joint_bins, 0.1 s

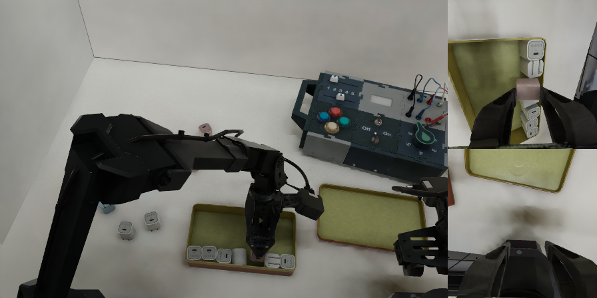R joints -2 -41 71 -1 59 -1, 106 -297 143, 0 0 -100, 1 -100 0, 52. L joints -51 31 14 -19 62 55, 183 -22 56, -39 2 -92, -92 10 39, 34. Camera -110 44 820, 57 0 -82, 0 -100 0

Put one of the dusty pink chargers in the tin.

128 128 128 128 128 128 198 128 128 128 128 128 128 74
